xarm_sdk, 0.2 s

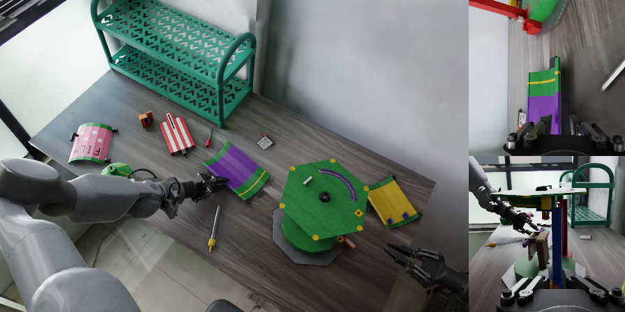R 523 -118 129, 6 97 -24, 100 -7 0, 19. L 498 369 21, 76 -42 -50, -50 10 -86, 27. Camera 62 53 1073, 43 28 -86, 54 -84 0
right.set_servo_cartesian([522.8, -118.0, 129.2, -178.8, -76.1, 85.0])
right.set_gripper_position(182)
left.set_servo_cartesian([497.7, 368.6, 21.1, -120.0, -7.7, -114.4])
left.set_gripper_position(254)

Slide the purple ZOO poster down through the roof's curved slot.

right.set_servo_cartesian([522.8, -118.2, 129.0, -178.8, -76.1, 85.0])
right.set_gripper_position(187)
left.set_servo_cartesian([500.6, 370.3, 22.8, -119.9, -7.7, -114.2])
left.set_gripper_position(247)
